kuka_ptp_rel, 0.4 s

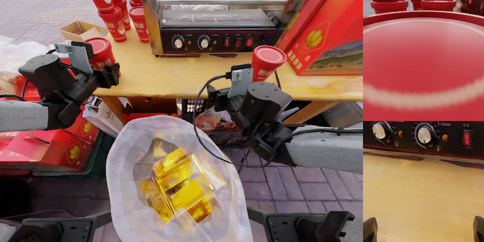R joints 35 98 40 46 24 2, 415 -144 49, 97 17 -19, 19 -98 6, 87. L joints -10 104 48 48 0 -1, 505 266 61, 98 -16 -14, -16 -99 1, 82. Camera 109 -1 344, 49 -1 -87, -2 -100 1

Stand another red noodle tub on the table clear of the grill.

R: PTP_REL {A1 -1.41, A2 20.57, A3 25.44, A4 -0.04, A5 1.90, A6 -2.20}
R: GRIP(72.8)
L: PTP_REL {A1 -0.06, A2 0.07, A3 0.16, A4 -0.47, A5 -0.09, A6 -0.37}
L: GRIP(77.4)
